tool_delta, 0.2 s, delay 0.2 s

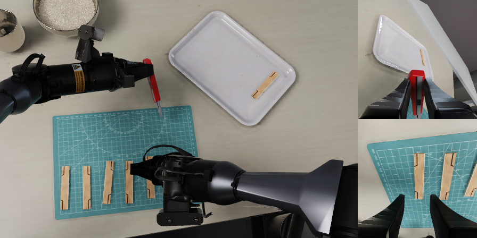R 72 797 176, 3 97 23, -100 2 3, 33. L 7 740 368, 91 29 30, 41 -75 -52, 16. Camera 850, 10 94 33, 99 -10 0

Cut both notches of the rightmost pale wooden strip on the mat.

R503499500499500497501 L500500500500500500484
